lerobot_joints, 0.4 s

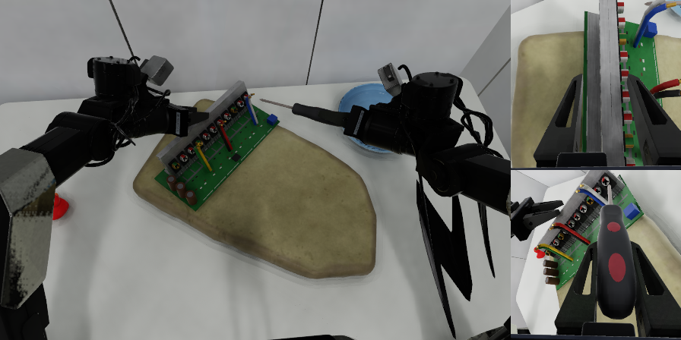R joints 11 105 -62 -17 36 35, 428 -151 158, 62 70 -36, 29 -63 -72, 26. L joints -18 123 -95 9 -32 -2, 484 88 119, 48 -70 -53, -63 -70 35, 39. Camera 62 6 646, 48 -4 -88, -7 -100 0
{"right_j1.pos": 10.6, "right_j2.pos": 105.1, "right_j3.pos": -62.2, "right_j4.pos": -17.2, "right_j5.pos": 35.6, "right_j6.pos": 35.4, "right_grip.pos": 27, "left_j1.pos": -17.8, "left_j2.pos": 123.2, "left_j3.pos": -95.2, "left_j4.pos": 8.9, "left_j5.pos": -31.7, "left_j6.pos": -2.0, "left_grip.pos": 40}

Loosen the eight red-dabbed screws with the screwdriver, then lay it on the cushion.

{"right_j1.pos": 12.3, "right_j2.pos": 106.4, "right_j3.pos": -62.5, "right_j4.pos": -18.7, "right_j5.pos": 34.3, "right_j6.pos": 47.9, "right_grip.pos": 0, "left_j1.pos": -18.8, "left_j2.pos": 123.2, "left_j3.pos": -91.2, "left_j4.pos": 4.8, "left_j5.pos": -31.2, "left_j6.pos": -2.8, "left_grip.pos": 40}
